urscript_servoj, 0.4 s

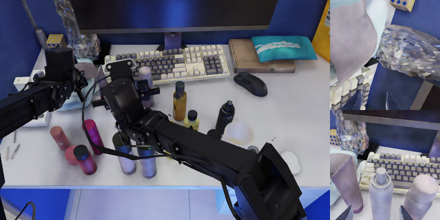R joints 49 132 109 4 32 10, 495 135 175, 91 26 -32, 28 -96 2, 47. L joints -4 118 86 4 -15 -109, 594 303 131, 85 18 -49, 42 31 85, 28. Camera 5 -2 710, 60 3 -80, 4 -100 -1
servoj([0.8474, 2.3117, 1.9095, 0.0763, 0.5567, 0.1692]) # right
rq_move(117) # right
servoj([-0.0679, 2.0536, 1.4999, 0.0761, -0.2653, -1.8976]) # left
rq_move(174) # left

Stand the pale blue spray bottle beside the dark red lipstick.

servoj([0.8209, 2.4123, 2.0260, 0.0696, 0.5340, 0.1617]) # right
rq_move(118) # right
servoj([-0.0443, 1.9678, 1.4263, 0.0624, -0.2441, -1.8867]) # left
rq_move(107) # left
